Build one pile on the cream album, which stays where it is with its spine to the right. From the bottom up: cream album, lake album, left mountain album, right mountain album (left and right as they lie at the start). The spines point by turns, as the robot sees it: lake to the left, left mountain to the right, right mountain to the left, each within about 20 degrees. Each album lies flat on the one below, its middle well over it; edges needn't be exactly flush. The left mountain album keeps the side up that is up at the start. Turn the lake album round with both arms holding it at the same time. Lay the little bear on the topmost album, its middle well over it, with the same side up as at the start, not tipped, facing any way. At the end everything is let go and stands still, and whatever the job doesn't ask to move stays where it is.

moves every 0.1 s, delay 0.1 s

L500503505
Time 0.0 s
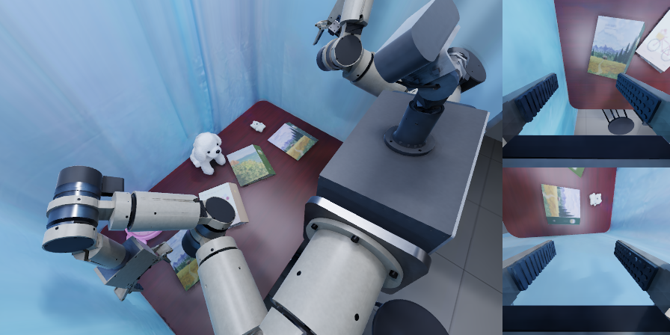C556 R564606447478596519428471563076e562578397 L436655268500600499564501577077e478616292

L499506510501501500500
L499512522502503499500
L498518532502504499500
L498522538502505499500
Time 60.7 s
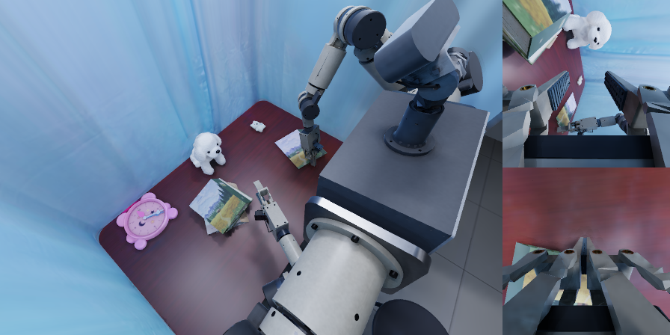C556 R570702388528592473429500430000e566566410 L503662337464525590487403522050e545657204

R480501510505501503500
R476500511506500503500e499499496
R474500512507501503500e498500495
R474501513507501504500
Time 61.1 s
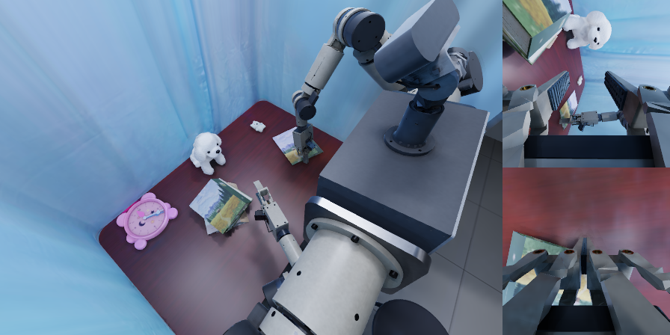C556 R561702392524595480428503430000e565566409 L503662337464525590487403522050e545657204

R475501515507501504500
R477500516506501504500e499502500
R478500518506501504500e501502505
R484501512504501503500
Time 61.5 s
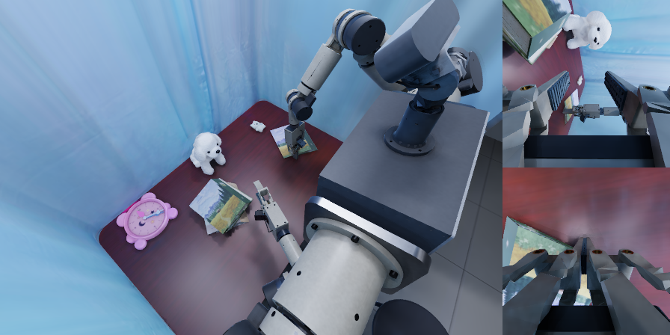C556 R550702399518598489427506432000e564566407 L503662337464525590487403522050e545657204

R490501508503501502500
R495500504
R499500501e502502508
R500500501e502502508
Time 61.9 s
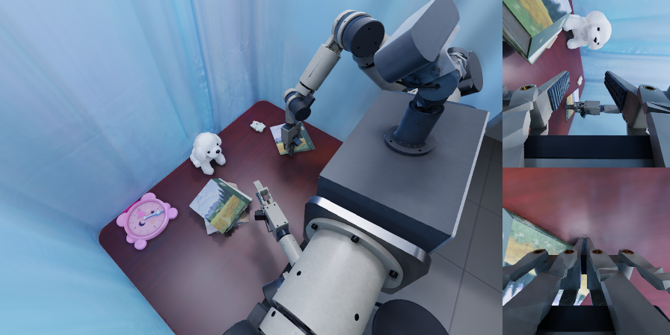C556 R546703402515599493426506433000e564567406 L503662337464525590487403522050e545657204

hold
hold
hold
hold
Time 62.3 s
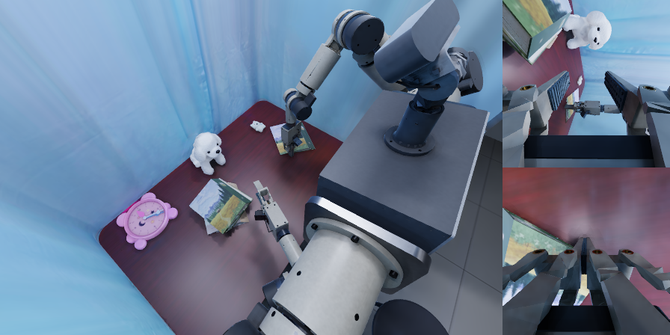C556 R546703402515599493426506433000e565567408 L503662337464525590487403522050e545657204

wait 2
R500496497
R501492495
R502482500501502499500
R502473504501505499500e513480514
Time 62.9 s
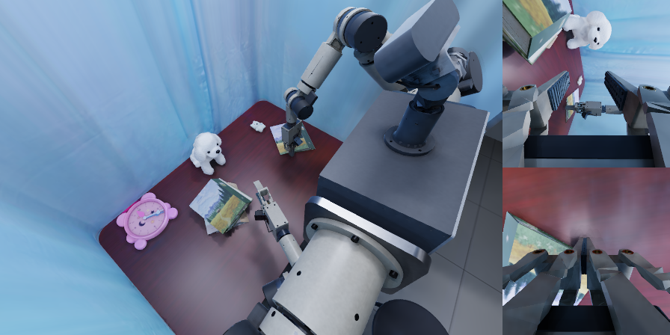C556 R546700401515599493426507434000e566564408 L503662337464525590487403522050e545657204

R505479526504518500500e515484520
R508488547508531499500
R511493558510536498500
R512496561510539498500e509501517
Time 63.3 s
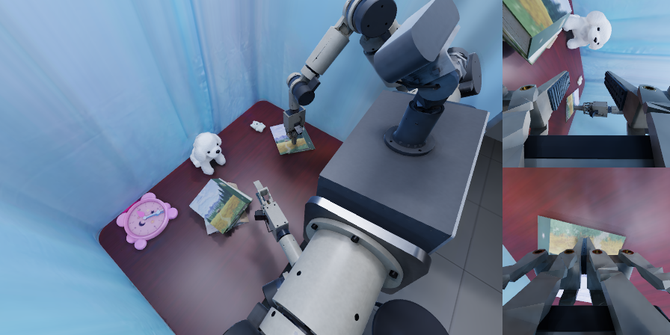C556 R549692416515599496408513464000e570559413 L503662337464525590487403522050e545657204

R513499560512539496500e502508512
R512500559514537494500
R511501557517535492500
R511502554519534491500
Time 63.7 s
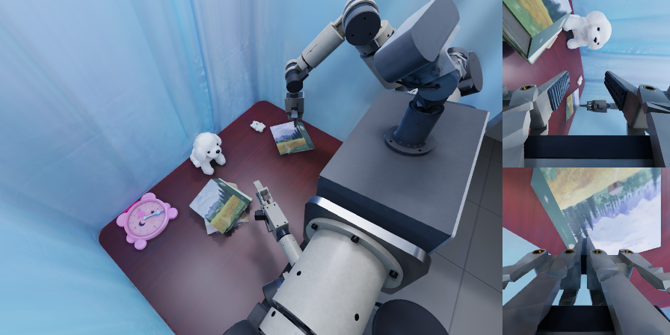C556 R555691442523597506406521526000e570564417 L503662337464525590487403522050e545657204

R510506548517531492500
R509510544515528492500e496549519
R506519527509517495500e500543519
R502527508503506499500
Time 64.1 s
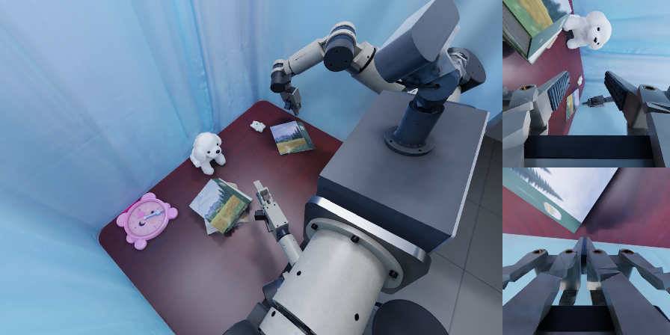C556 R558694463540590515429520568000e566581419 L503662337464525590487403522050e545657204

R502519499
R503513493
R507506487500504500500e502495504
R512501482499509500500e503488505
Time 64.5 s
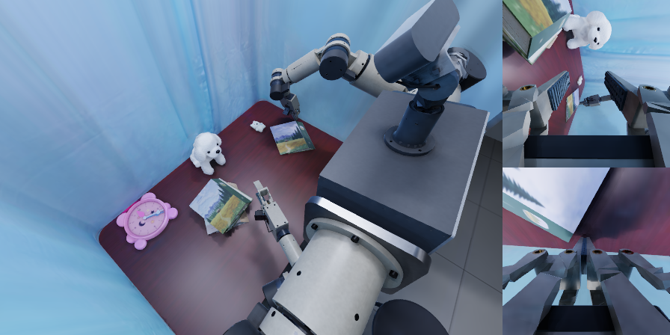C556 R560702462541590515433519572000e566587421 L503662337464525590487403522050e545657204

R516500479499513501500
R520500478500517501500
R518499477499516501500
R515499476499513502500
